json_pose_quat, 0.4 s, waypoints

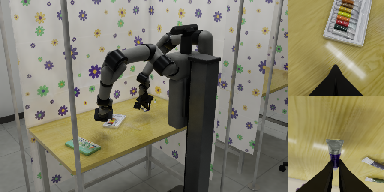R 349 -44 53, 2 -36 -93, 96 27 -8, 9. L 306 319 84, 50 -40 -77, -63 -78 0, 0. Camera -1088 1146 823, 73 -59 -34, -63 -78 0
{"right": {"position": [0.349, -0.044, 0.053], "rotation": [0.115, 0.589, 0.787, -0.140], "gripper": 0.009}, "left": {"position": [0.306, 0.319, 0.084], "rotation": [0.112, 0.886, -0.313, 0.323], "gripper": 0.000}}

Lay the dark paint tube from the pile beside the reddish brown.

{"right": {"position": [0.410, -0.010, 0.056], "rotation": [0.154, 0.383, 0.905, -0.097], "gripper": 0.004}, "left": {"rotation": [0.112, 0.886, -0.314, 0.323]}}
